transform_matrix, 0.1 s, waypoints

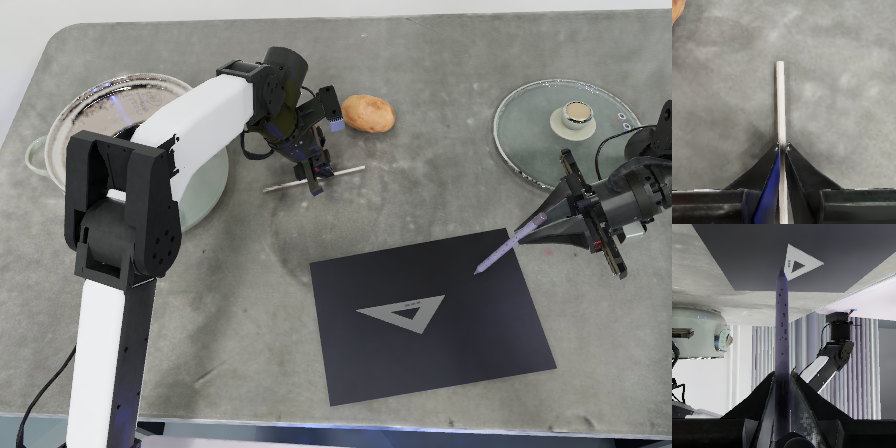R 319 -162 138, -22 88 -42, -97 -24 1, 9. L 492 102 13, 11 -40 -91, -95 -30 1, 3. Camera -3 6 720, 49 9 -87, 7 -100 -7
right matrix: 0.090 -0.972 -0.218 0.319 -0.413 -0.236 0.879 -0.162 -0.906 0.011 -0.423 0.138; gripper: 0.009
left matrix: 0.278 -0.954 0.111 0.492 -0.866 -0.300 -0.400 0.102 0.415 0.015 -0.910 0.013; gripper: 0.003

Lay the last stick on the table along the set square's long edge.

right matrix: 0.083 -0.973 -0.215 0.319 -0.414 -0.230 0.881 -0.163 -0.906 0.015 -0.422 0.138; gripper: 0.000
left matrix: 0.268 -0.956 0.115 0.478 -0.869 -0.292 -0.400 0.092 0.416 0.007 -0.909 0.034; gripper: 0.000
